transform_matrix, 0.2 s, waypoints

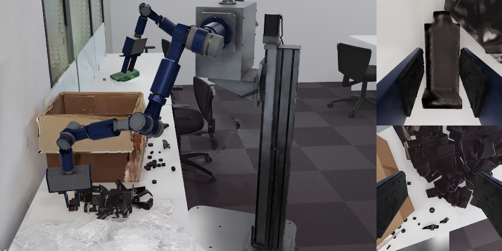R 616 -238 368, 32 8 -94, -1 -100 -9, 65. L 521 478 19, 17 -30 -94, -87 -49 0, 34. Base. Camera -346 1748 867, 29 -89 -34, -95 -31 0
right matrix: 0.947 -0.015 0.322 0.616 -0.044 -0.996 0.083 -0.238 0.320 -0.092 -0.943 0.368; gripper: 0.065
left matrix: 0.464 -0.869 0.172 0.521 -0.815 -0.495 -0.301 0.478 0.347 -0.001 -0.938 0.019; gripper: 0.034
base: 0.000 0.000 0.000

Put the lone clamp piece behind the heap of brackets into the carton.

right matrix: 0.946 -0.014 0.324 0.616 -0.044 -0.995 0.084 -0.238 0.321 -0.094 -0.942 0.368; gripper: 0.066
left matrix: 0.462 -0.870 0.172 0.521 -0.816 -0.494 -0.301 0.478 0.347 -0.002 -0.938 0.019; gripper: 0.026
